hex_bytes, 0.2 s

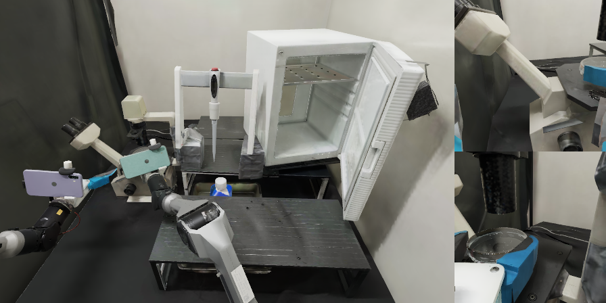R -337 546 783, -43 2 90, 90 -2 43, 92. L -485 531 678, 1 4 100, 100 7 -2, 116. Camera 599, 0 56 83, 100 0 0

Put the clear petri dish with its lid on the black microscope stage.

7B87FC81C8008008003F2800800800800800800000
